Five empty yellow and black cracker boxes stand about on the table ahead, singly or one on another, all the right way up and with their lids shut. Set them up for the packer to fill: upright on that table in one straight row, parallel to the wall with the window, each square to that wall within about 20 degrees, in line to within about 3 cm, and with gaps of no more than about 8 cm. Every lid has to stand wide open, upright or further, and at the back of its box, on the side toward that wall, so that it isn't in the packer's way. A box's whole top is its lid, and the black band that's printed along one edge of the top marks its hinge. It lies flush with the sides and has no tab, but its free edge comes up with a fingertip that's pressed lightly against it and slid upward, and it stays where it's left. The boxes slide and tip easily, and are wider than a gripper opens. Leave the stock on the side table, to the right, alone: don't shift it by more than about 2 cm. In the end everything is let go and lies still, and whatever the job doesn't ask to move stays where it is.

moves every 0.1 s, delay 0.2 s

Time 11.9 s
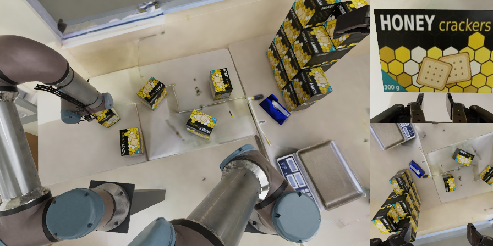C572 R584591327501589546400498508088 L351775346485598487561498420040

L512489509
L510481509
L509476507501500499500
L510469508505500494500
L511463509509500488500
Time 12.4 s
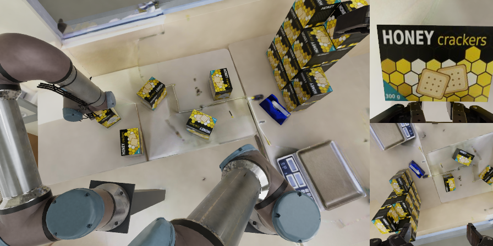C572 R584591327501589546400498508088 L355774348485598487561498420040

L514459512513500483500
L516457513516500479500
L519458516515500481500
L521460518514500483500
L520466517510500488500
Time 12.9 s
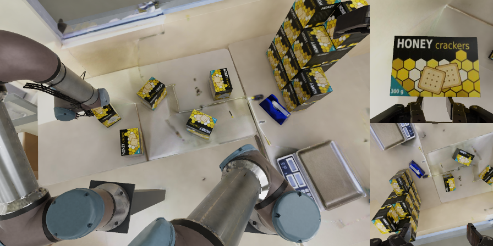C572 R584591327501589546400498508088 L358764351498600496561498420040

L518473515506500493500
L516479513504500496500
L515483512
L516487512
L516490512
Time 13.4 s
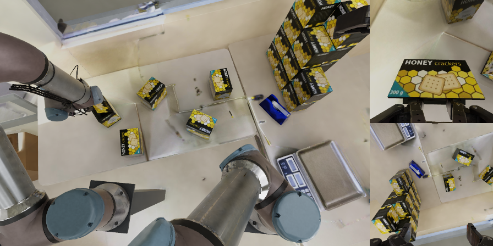C572 R584591327501589546400498508088 L363755355510599505561498420040

L517492513
L517494513
L518496513
L517497514
L513497511
